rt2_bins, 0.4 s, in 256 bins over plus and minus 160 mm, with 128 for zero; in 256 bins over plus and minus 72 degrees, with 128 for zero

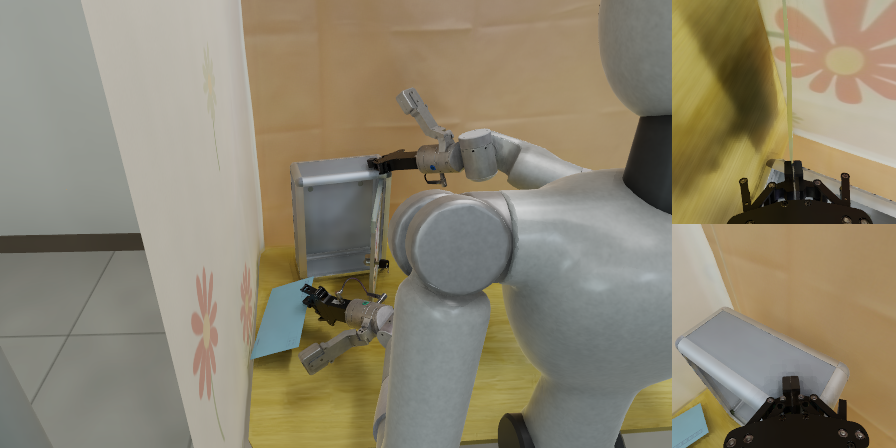R 564 234 296, 63 69 -36, 74 -67 0, 0. L 370 379 69, 66 67 -35, 8 41 91, 1. Camera -440 351 804, 83 -3 -55, -4 -100 0

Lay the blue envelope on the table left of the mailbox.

0 128 128 128 128 128 128 255 129 133 123 123 124 132 255
